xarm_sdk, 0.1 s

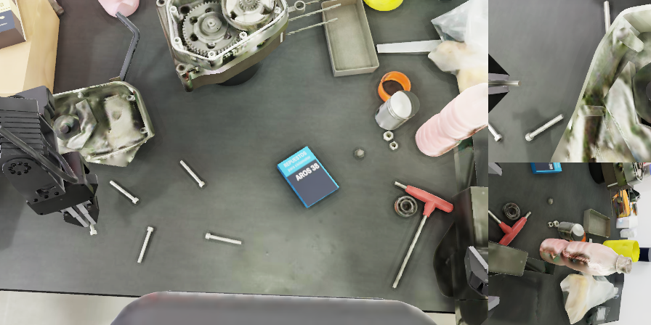R 256 -322 143, 78 24 -58, 28 -96 -3, 107. L 269 261 57, -25 -11 -96, 38 -92 0, 6. Camera 148 14 778, 29 2 -96, 5 -100 0
right.set_servo_cartesian([255.7, -321.9, 143.1, -177.2, -54.5, 14.0])
right.set_gripper_position(850)
left.set_servo_cartesian([269.3, 261.2, 56.9, 179.8, 15.8, 22.4])
left.set_gripper_position(51)

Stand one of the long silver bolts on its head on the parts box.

left.set_servo_cartesian([286.7, 205.5, 73.1, 179.7, 6.6, 15.9])
left.set_gripper_position(0)
